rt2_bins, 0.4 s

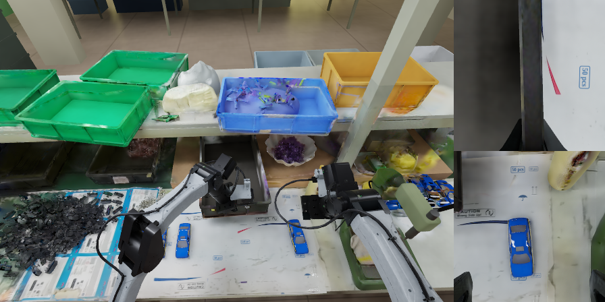R 306 -295 233, 49 0 -87, 0 -100 0, 85. L 385 -40 122, 5 -40 -91, -100 -5 -4, 10. Camera -80 -21 890, 70 0 -71, -3 -100 -3

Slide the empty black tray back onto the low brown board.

0 128 128 128 128 128 128 34 132 128 128 128 128 129 255
